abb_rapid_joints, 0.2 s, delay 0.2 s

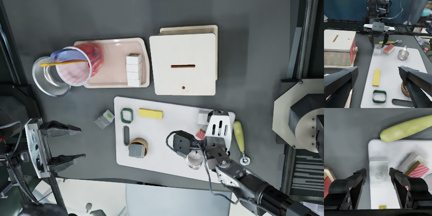R joints 6 -9 54 -4 34 18, -24 -213 33, 2 17 -99, -99 13 0, 44. L joints 7 -30 64 29 -21 -29, 4 114 214, -7 -96 -28, -100 5 8, 61. Camera 352 -250 714, -43 24 -87, -10 -97 -22
T_ROB_R: MoveAbsJ [6.1,-9.3,54.5,-4.0,33.8,17.9], vmax, fine, tool0;
T_ROB_R: g_MoveTo 44.4;
T_ROB_L: MoveAbsJ [6.7,-29.9,64.4,29.3,-20.8,-29.0], vmax, fine, tool0;
T_ROB_L: g_MoveTo 60.8;

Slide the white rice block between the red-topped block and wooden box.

T_ROB_R: MoveAbsJ [10.7,-19.1,47.2,-3.5,50.4,20.7], vmax, fine, tool0;
T_ROB_R: g_MoveTo 45.1;
